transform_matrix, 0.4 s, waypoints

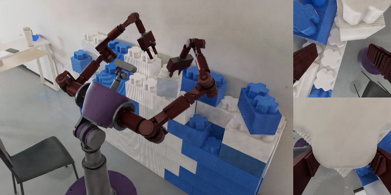R 642 -163 1163, 13 38 -91, 93 -37 -2, 55. L 674 50 1232, 13 -45 -89, -96 -29 1, 78. Base. Camera -668 -1010 2030, 63 53 -56, 64 -77 0
right matrix: 0.349 0.928 0.133 0.642 0.846 -0.373 0.381 -0.163 0.403 -0.020 -0.915 1.163; gripper: 0.055
left matrix: 0.259 -0.958 0.126 0.674 -0.846 -0.288 -0.448 0.050 0.465 0.009 -0.885 1.232; gripper: 0.078
base: 0.000 0.000 0.000

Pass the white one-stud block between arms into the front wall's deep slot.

right matrix: 0.692 0.663 0.285 0.603 0.603 -0.748 0.277 -0.203 0.397 -0.020 -0.918 1.162; gripper: 0.015
left matrix: 0.603 -0.741 0.294 0.681 -0.652 -0.671 -0.353 0.116 0.459 0.021 -0.888 1.216; gripper: 0.077
